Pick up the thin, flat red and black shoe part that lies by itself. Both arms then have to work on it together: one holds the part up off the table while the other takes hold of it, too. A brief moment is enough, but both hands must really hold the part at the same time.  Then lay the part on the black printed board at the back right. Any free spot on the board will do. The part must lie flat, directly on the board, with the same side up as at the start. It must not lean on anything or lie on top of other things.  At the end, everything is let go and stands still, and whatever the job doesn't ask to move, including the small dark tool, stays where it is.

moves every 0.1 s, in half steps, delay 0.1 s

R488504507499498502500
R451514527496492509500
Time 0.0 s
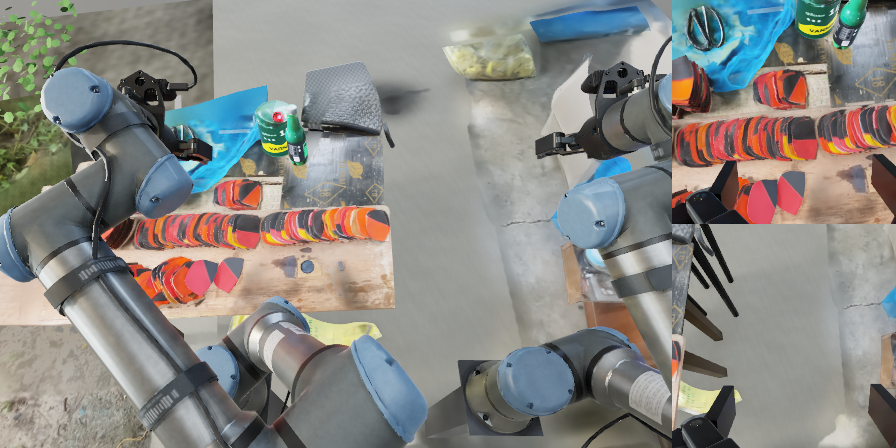C559 R606650380499588548600499502087 L424651375499589546600501500088

R396530553492486521500
R338548574487478531500
R291562580480472539500
R253578574473466545500
R227586559470462548500
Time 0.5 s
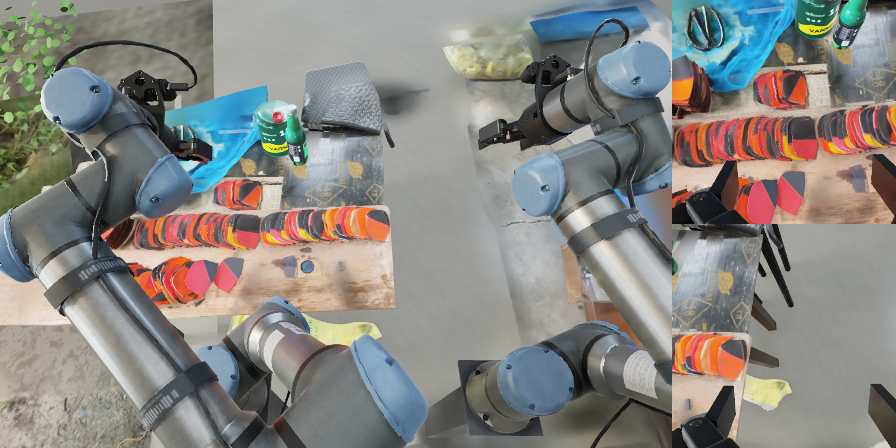C559 R575660393474589537596521516087 L424651375499589546600501500088

R215596535464460549500
R216600505463460548500
R228602477459462547500
R252600451458462544500
R287594435458464540500
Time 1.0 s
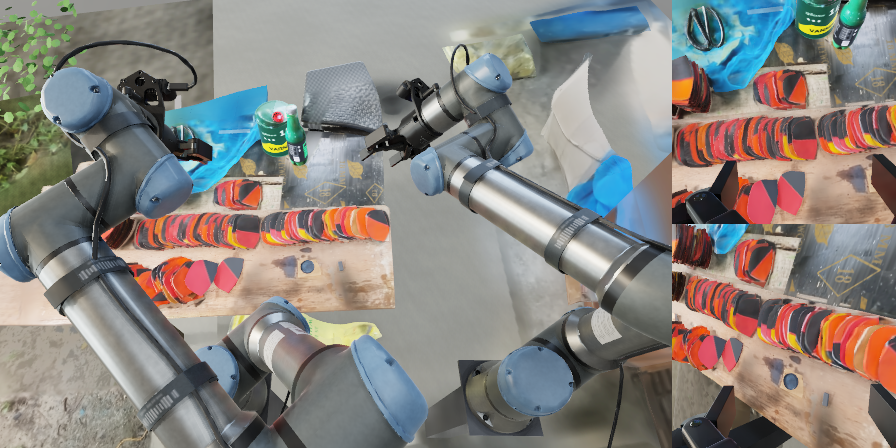C559 R512681396436577498573561531087 L424651375499589546600501500088

R326582427462468532500
R366568429467474526500
R405552440475480519500
R443532461483486512500
R478514482493494505500
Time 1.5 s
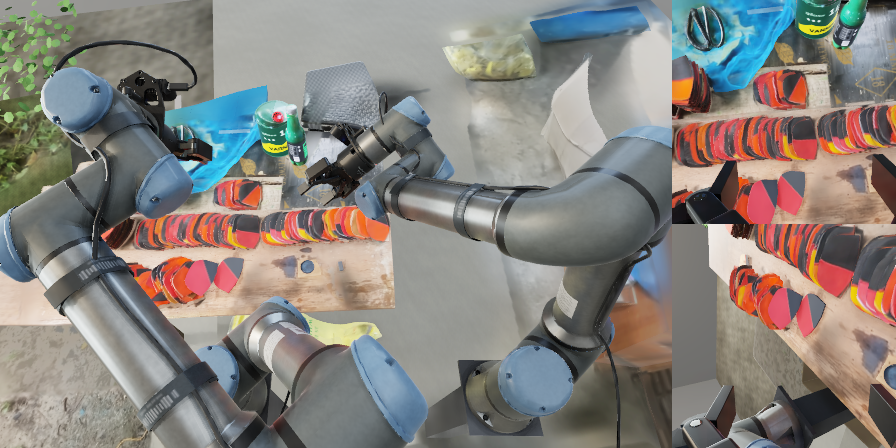C559 R479698382425556465550583525087 L424651375499589546600501500088

R495504497
hold
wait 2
L494514504497502501500
L480556517492508503500
L463618531484516505500
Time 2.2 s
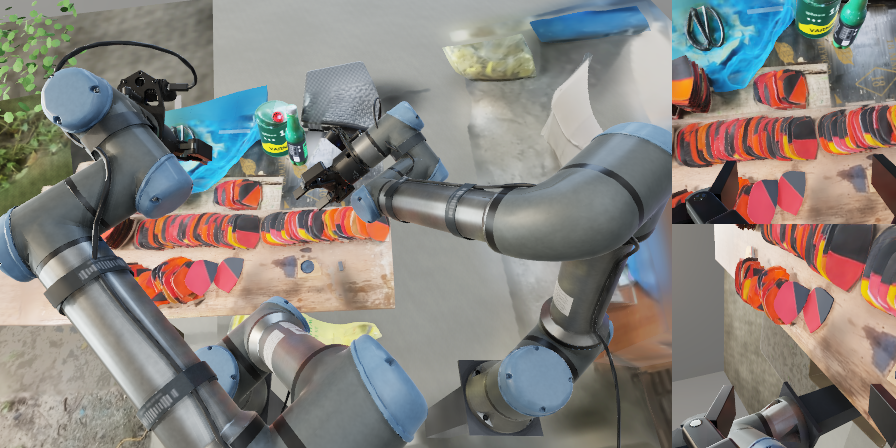C559 R477699380425554463549584524087 L424652375499589545600501500088

L455680536479524507500
L461726530473530509500
L480758513469536509500
L501770489466540510500
L521760461466540510500
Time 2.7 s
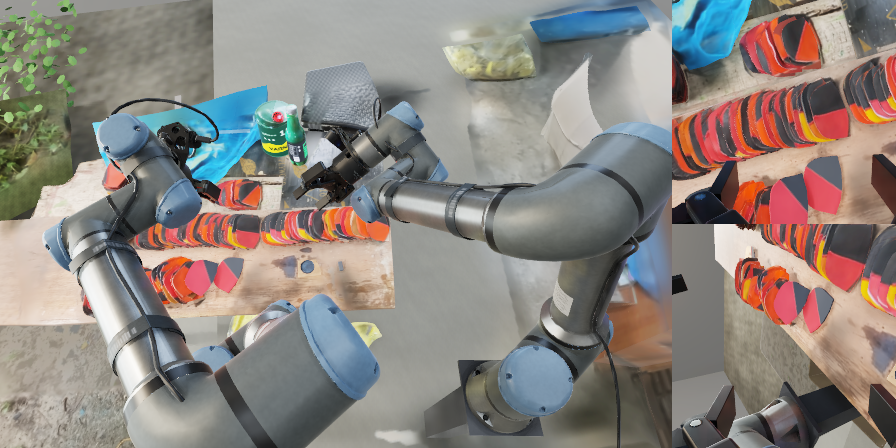C559 R477699380425554463549584524087 L416697381501596527597505478088

L535732439469538509500
L543692427472534506500
L538642432478528505500
L528586452486518502500
L513538478495508502500
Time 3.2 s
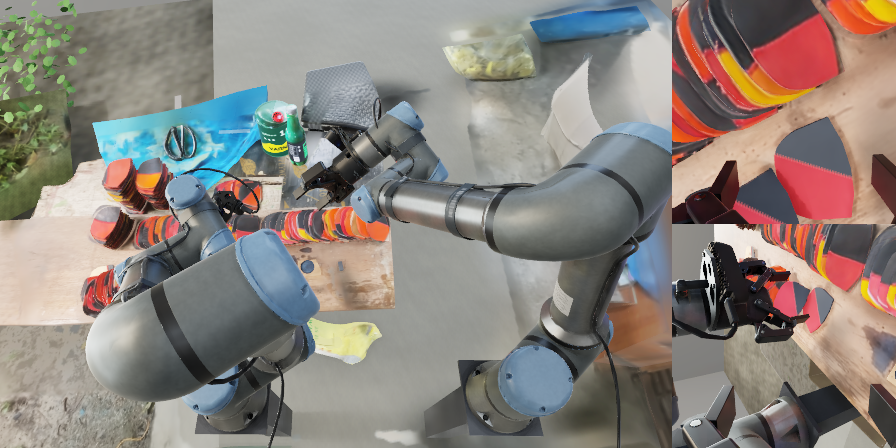C559 R477699380425554463549584524087 L424742368500600505588502452088

L503510495
hold
hold
hold
R500500500500500500460 L500508500500498500486
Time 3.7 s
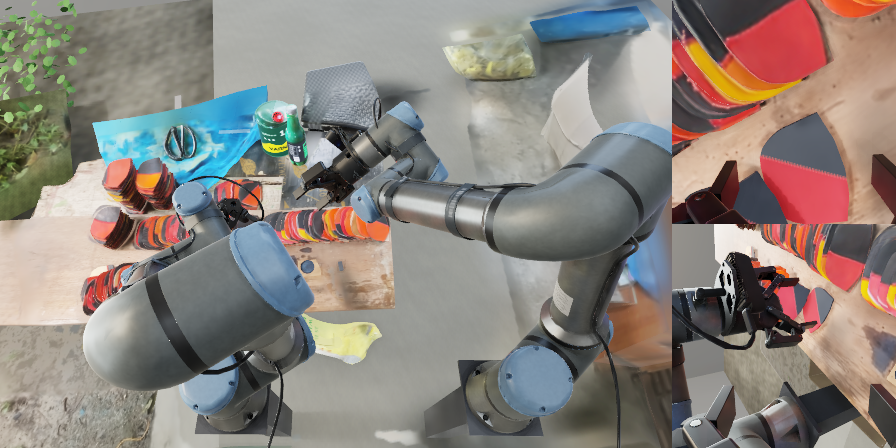C559 R477699380425554463549584524087 L425745366500600504586502450088

R500500500500500500460 L500514500500498500486
R500500500500500500460 L500518500500496500487
R500500500500500500464 L500518500
R500500500500500500480 L500516500498496499500
R500500500500500500488 L500516500
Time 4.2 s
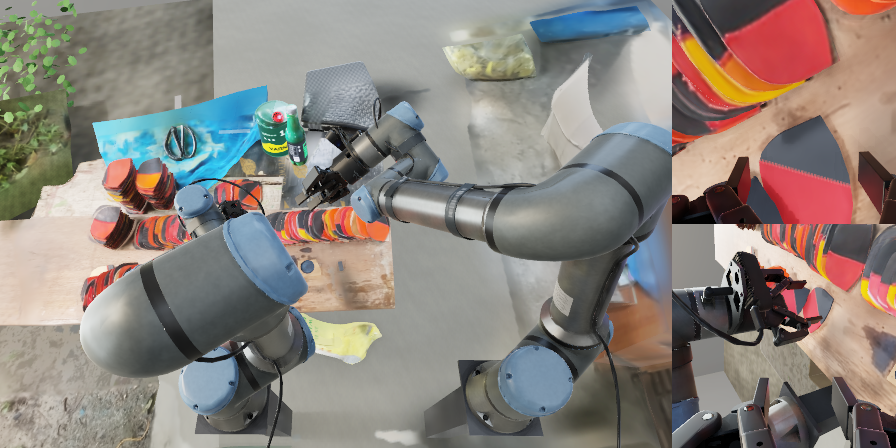C559 R477699380425554463549584524038 L425748366500600504587502451074

L500512500
L499510502502498501500
L500510500
L500510500
L500510500500498500500
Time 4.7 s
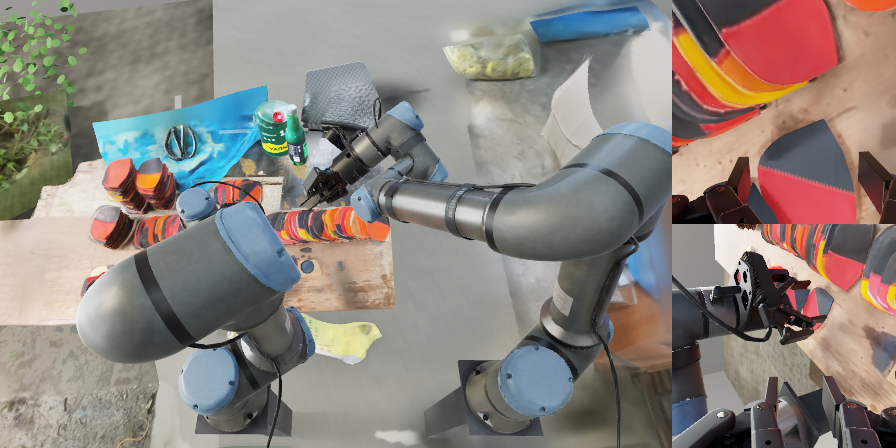C559 R477699380425554463549584524032 L425751366500600504588502453074

L500506500
L500506500
L500504500
L500506500
L500506500
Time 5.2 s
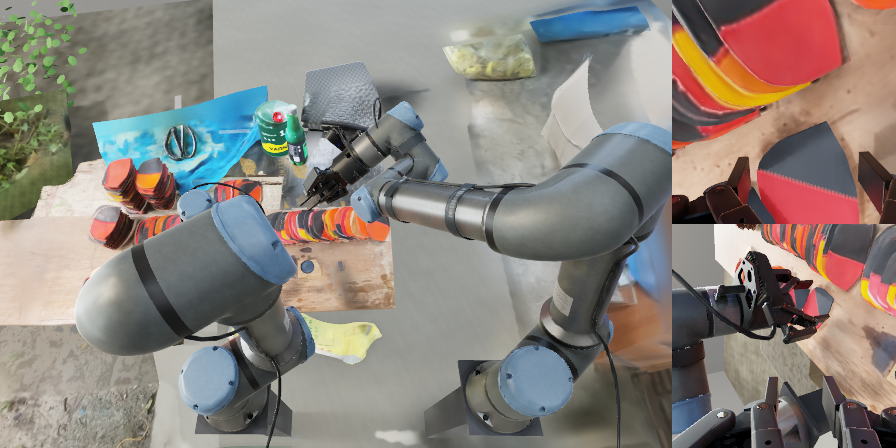C559 R477699380425554463549584524032 L424752366500600504588502453074

L502506501
L502506501
L503506499
L501506498
L501506498
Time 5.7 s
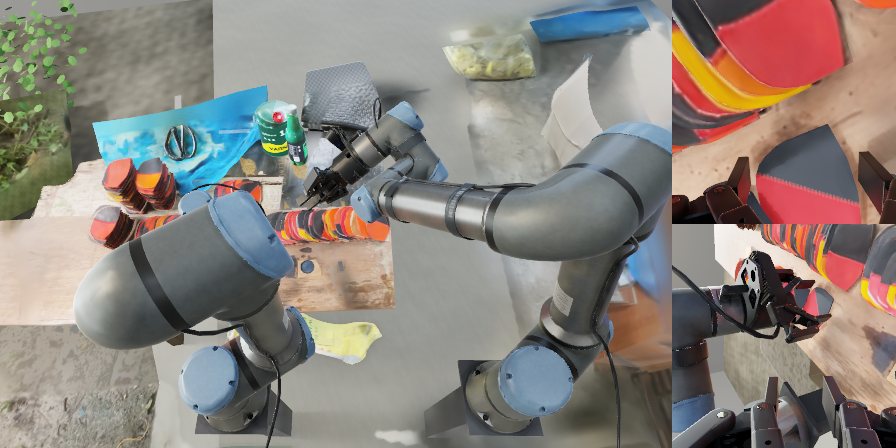C559 R477699380425554463549584524032 L425754367500600504589502454074

L500506500
L500506500
L500506500
hold
hold
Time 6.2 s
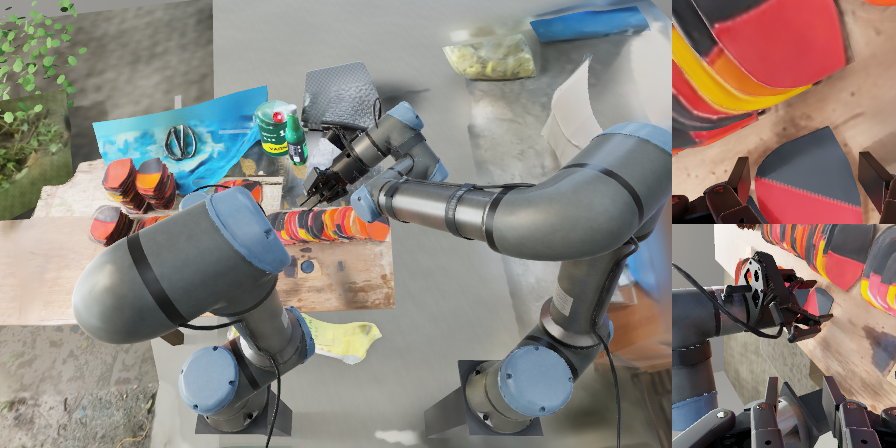C559 R477699380425554463549584524032 L425755367499600504588503454074

L500500500
L500500500
hold
L501494498
hold
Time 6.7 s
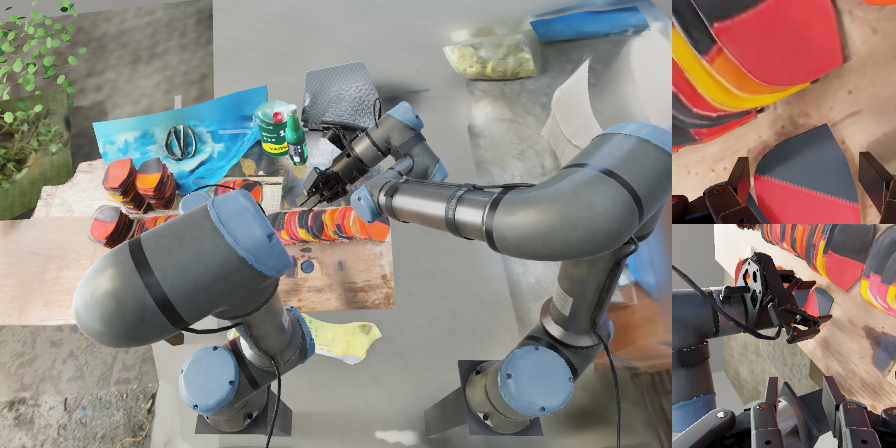C559 R477699380425554463549584524032 L425754366500600504588502453074

hold
L499502502
L499504502
L499504502
hold
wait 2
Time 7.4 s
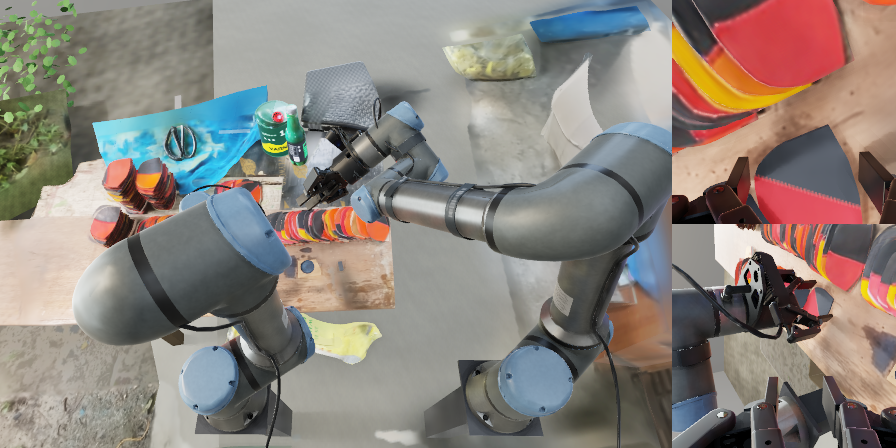C559 R477699380425554463549584524032 L425754366500600504589502454074

hold
L508500497
L514502494
L521500490
L519500489
L517500488
L514500489
L514500489
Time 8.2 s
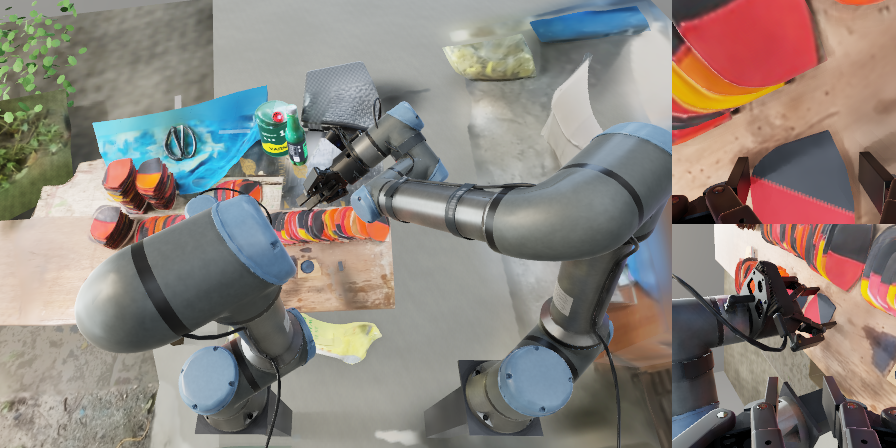C559 R477699380425554463549584524032 L428755364500600504589502454074

L514500489
L513500491
L507500495
L507500495
L508500493
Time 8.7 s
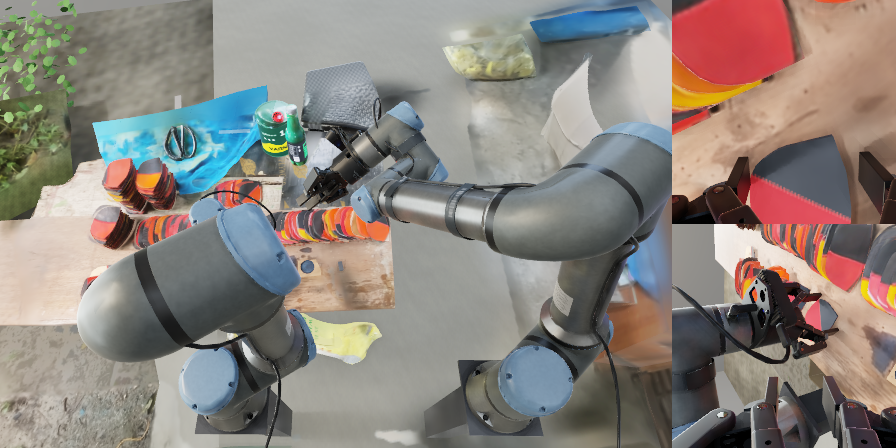C559 R477699380425554463549584524032 L431755362500600504589502454074

L510500494
L508500493
L507500495
L507500495
L507500495
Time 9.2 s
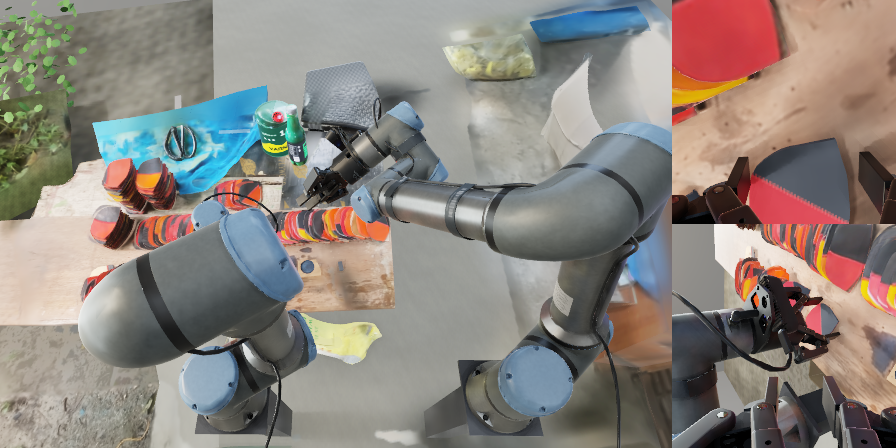C559 R477699380425554463549584524032 L432755361500600504589502454074

L504500496
L504500496
L504500497
L504500496
L504500496
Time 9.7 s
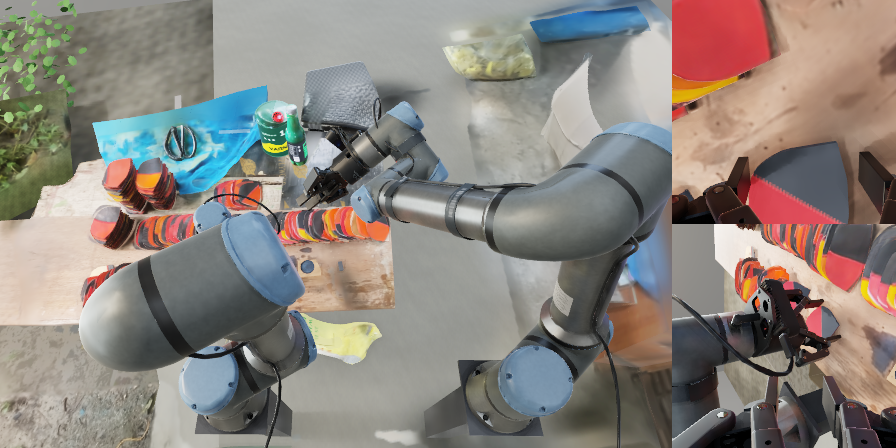C559 R477699380425554463549584524032 L434755360500600504589502454074

L504500496
L506500496
L506500496
L506500496
L504500496
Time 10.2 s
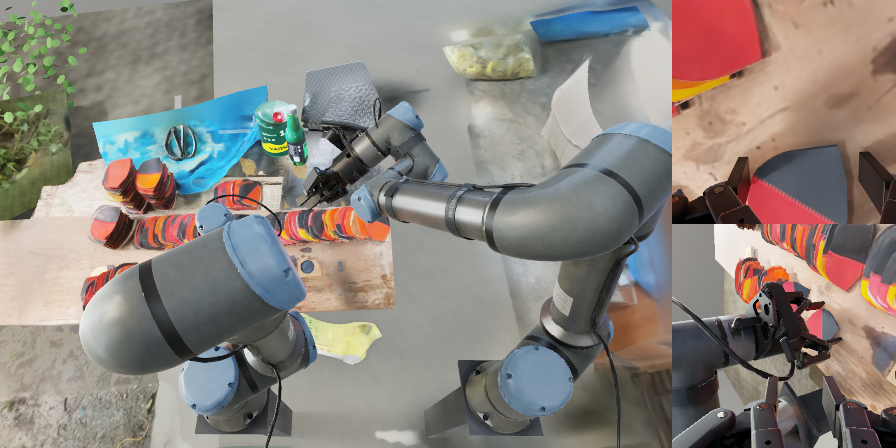C559 R477699380425554463549584524032 L435755360500600504589502454074

L504500496
L503500495
hold
hold
hold
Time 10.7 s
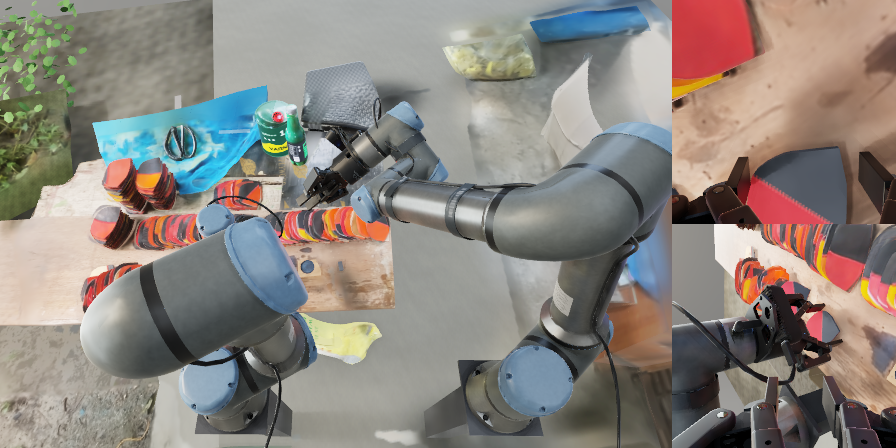C559 R477699380425554463549584524032 L435755359500600504589502454074

hold
L494496495500502500500
L489494490500506500500
L486492488500508500500
L491494491500506500500
L492496489
L493500488
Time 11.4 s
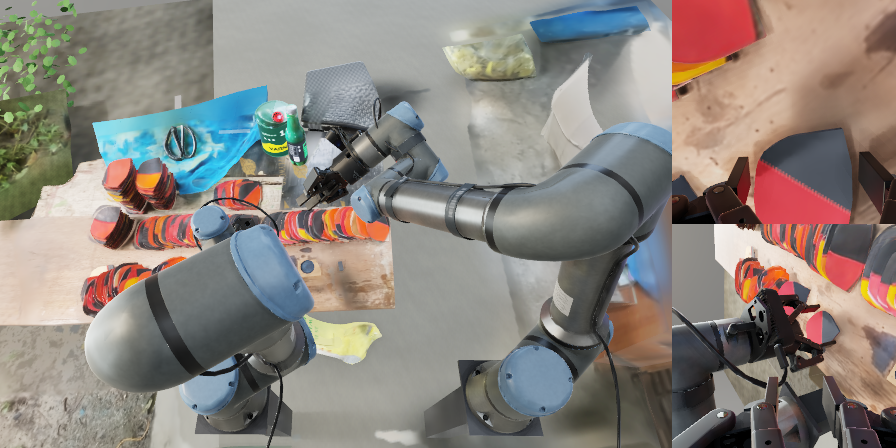C559 R477699380425554463549584524032 L433754357500600504587502450074

L493500488
L494500490
L494500490
L494502490
L495500491
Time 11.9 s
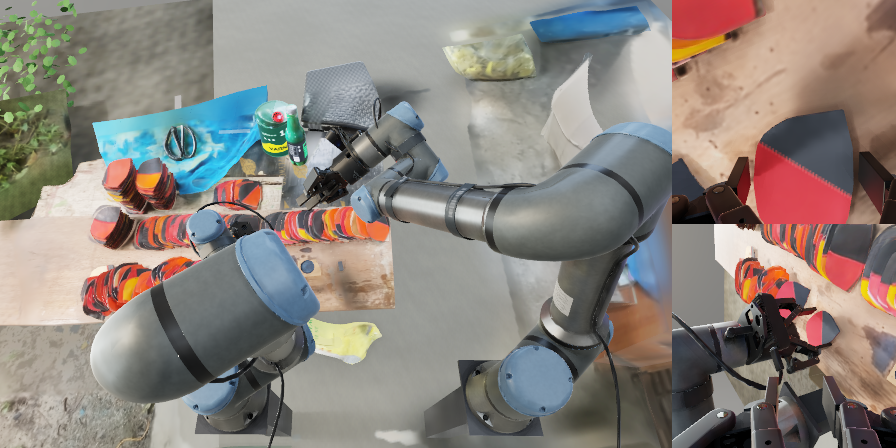C559 R477699380425554463549584524032 L431754354500600504587502450074

L496500494
L496500494
L498500495
L497500496
L497500496
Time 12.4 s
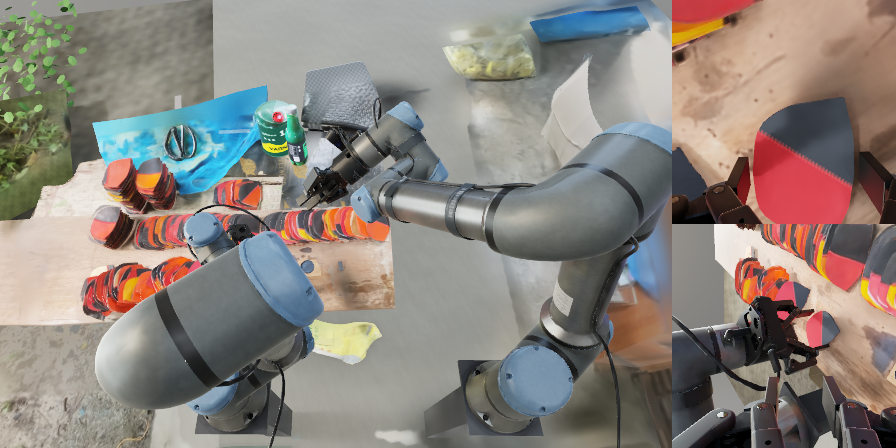C559 R477699380425554463549584524032 L430754353500600504587502450074

L498500495
L498500495
L498500495
L497502496
L498504499
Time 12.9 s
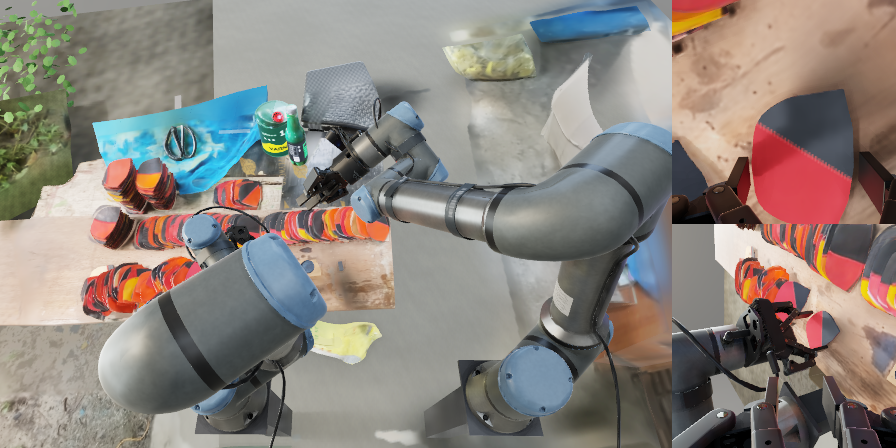C559 R477699380425554463549584524032 L430754352500600504587502450074

L500506500
L500506500
L500506500
L500506500
hold
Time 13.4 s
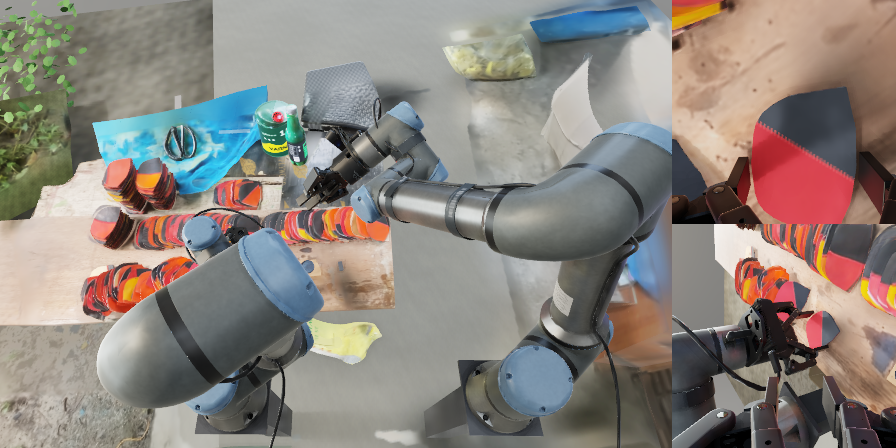C559 R477699380425554463549584524032 L429755351500600504587502450074

hold
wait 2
L500496500
L500492500
L500494500
L499498502
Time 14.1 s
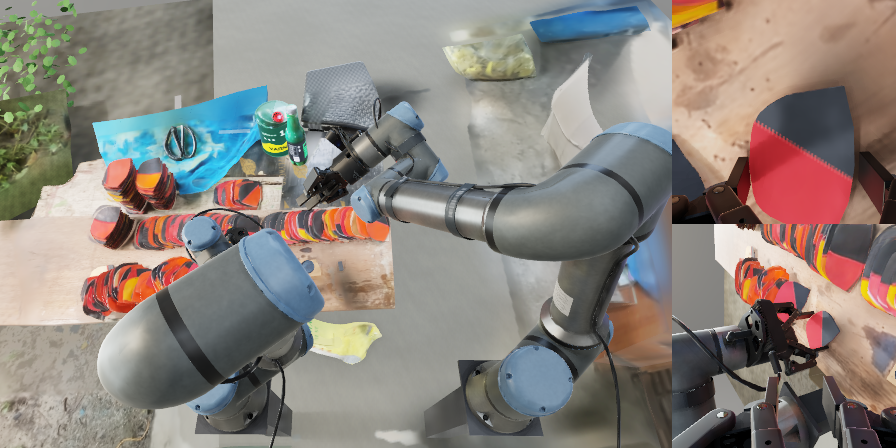C559 R477699380425554463549584524032 L430755351500600504587502450074

L499504502
L499504502
hold
hold
hold
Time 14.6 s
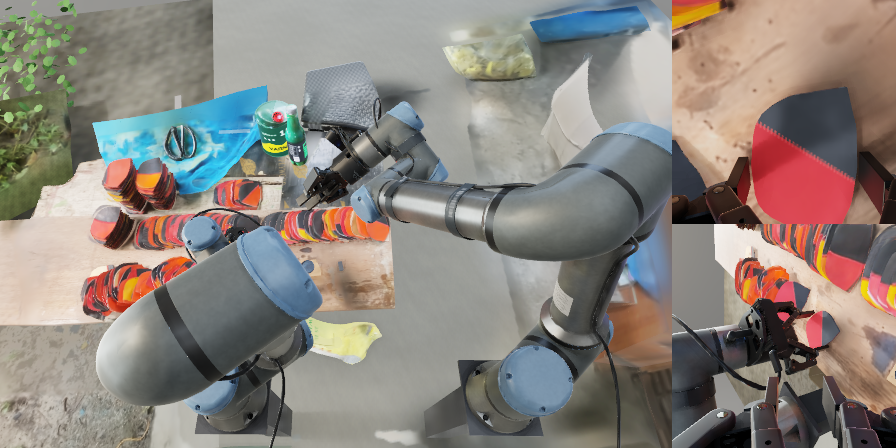C559 R477699380425554463549584524032 L429755351500600504587502450074

hold
L500498500500500500492
L500496500500500500492
L500484500500500500493
L500470500
L499464502
L499474502
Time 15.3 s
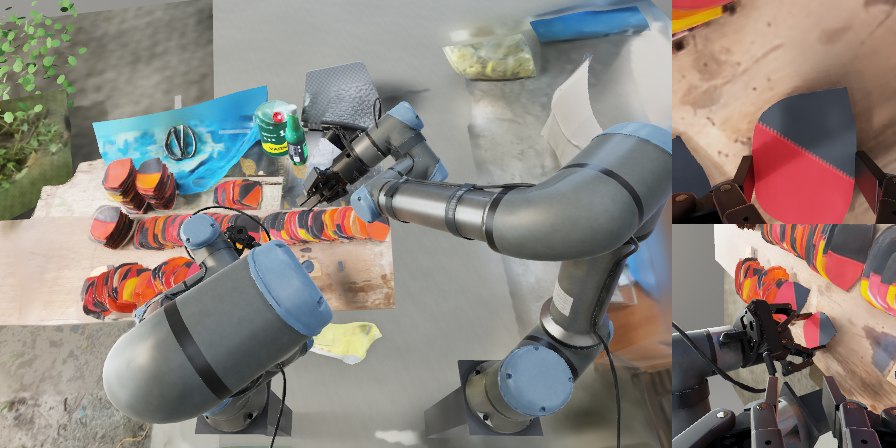C559 R477699380425554463549584524032 L430752351500600504587502450068

L499490502
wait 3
L503496504501504498500
L513488511503512490500
L526476524507524481500
L539462535511532474500
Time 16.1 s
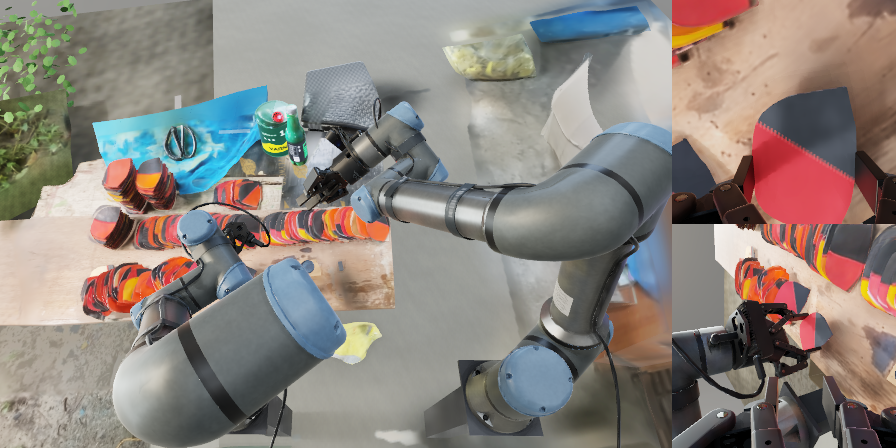C559 R477699380425554463549584524032 L431749352504600505584500446068

L548448542515540470500
L554432544521544466500
L557420548528544467500
L556410545531542469500
L552410544532538471500
